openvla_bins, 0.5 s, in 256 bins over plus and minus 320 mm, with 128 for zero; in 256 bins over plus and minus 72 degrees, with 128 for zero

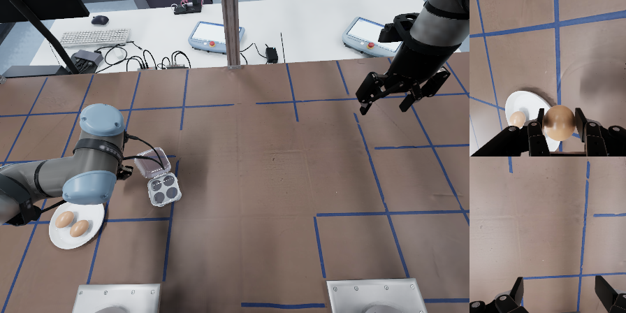R 353 -109 474, 11 54 84, 99 -5 -9, 87. L -409 70 634, -46 47 76, 89 21 41, 41. Camera 694, -5 -41 -91

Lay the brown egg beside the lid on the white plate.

128 128 128 128 128 128 255 103 145 128 89 159 130 90
